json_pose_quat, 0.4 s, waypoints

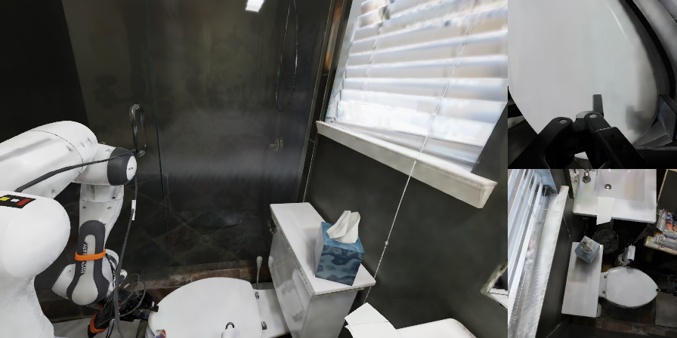R 347 -18 -303, 16 -72 -68, -17 66 -73, 50. Camera -182 -355 558, 93 -2 -38, 1 -100 8
{"arm": {"position": [0.347, -0.018, -0.303], "rotation": [0.039, -0.111, 0.910, -0.398], "gripper": 0.050}}

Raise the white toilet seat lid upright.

{"arm": {"position": [0.344, -0.023, -0.289], "rotation": [0.046, -0.103, 0.901, -0.419]}}
